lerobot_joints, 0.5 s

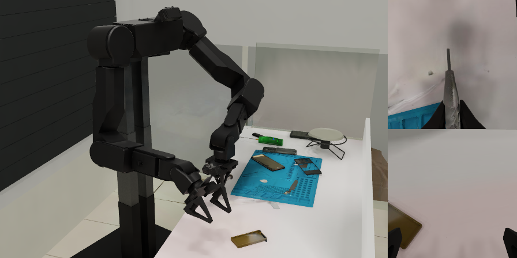R joints -6 10 0 -86 -1 1 34, 607 -275 123, 84 -8 -53, 0 -99 15, 99. L joints 47 -13 -90 81 45 -17 -75, 444 -9 65, 0 1 -100, -100 0 0, 13. Torso joints 20. Base. Camera 1218 -1218 797, -56 75 -34, 80 60 0
{"right_j1.pos": -5.5, "right_j2.pos": 9.7, "right_j3.pos": 0.3, "right_j4.pos": -86.4, "right_j5.pos": -0.9, "right_j6.pos": 0.9, "right_j7.pos": 34.1, "right_grip.pos": 99, "left_j1.pos": 46.9, "left_j2.pos": -13.5, "left_j3.pos": -89.5, "left_j4.pos": 80.7, "left_j5.pos": 44.8, "left_j6.pos": -17.1, "left_j7.pos": -74.8, "left_grip.pos": 13, "t1.pos": 20.0, "forward.pos": 0.0, "left.pos": 0.0, "turn_left.pos": 0.0}

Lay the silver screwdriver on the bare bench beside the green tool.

{"right_j1.pos": -5.5, "right_j2.pos": 9.7, "right_j3.pos": 0.3, "right_j4.pos": -86.4, "right_j5.pos": -0.9, "right_j6.pos": 0.9, "right_j7.pos": 34.1, "right_grip.pos": 99, "left_j1.pos": 46.5, "left_j2.pos": -24.5, "left_j3.pos": -89.4, "left_j4.pos": 88.5, "left_j5.pos": 44.8, "left_j6.pos": -14.2, "left_j7.pos": -71.9, "left_grip.pos": 0, "t1.pos": 20.0, "forward.pos": 0.0, "left.pos": 0.0, "turn_left.pos": 0.0}
